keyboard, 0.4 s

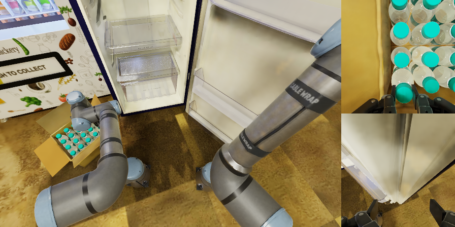R 463 364 305, 2 88 48, 100 2 -7, 88. L -463 900 458, 0 100 0, -76 0 65, 30. Camera 1087, -1 85 53, 100 1 0

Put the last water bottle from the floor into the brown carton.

L> f10 x11
